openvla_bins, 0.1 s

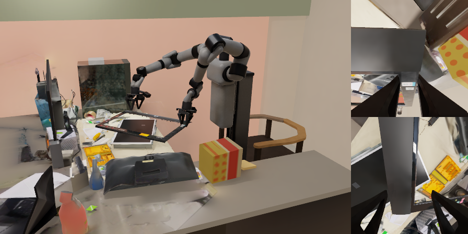R -261 -59 2053, -3 99 13, -46 11 -88, 80. L 50 45 1859, -14 99 7, 88 16 -45, 29. Camera 901, 0 -94 -34

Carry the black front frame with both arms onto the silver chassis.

128 128 128 128 128 128 225 128 128 128 128 128 128 0
